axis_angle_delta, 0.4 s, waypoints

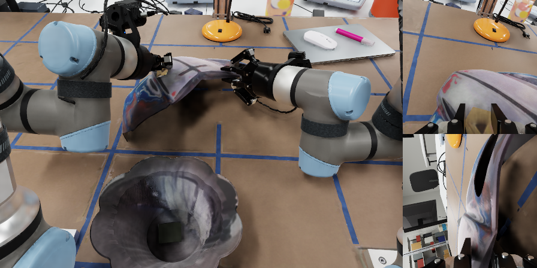R 506 -14 87, 67 66 -34, -33 -15 -93, 22. L 512 149 100, 77 -26 -58, -12 -96 27, 30. Camera -68 11 481, 68 5 -73, 6 -100 -1

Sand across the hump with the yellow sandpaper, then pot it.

right position: 0.0 0.0 0.0; gripper: 0.0
left position: 0.8 -1.2 0.2; rotation: 0.91 0.42 0.00 1.2; gripper: 0.1
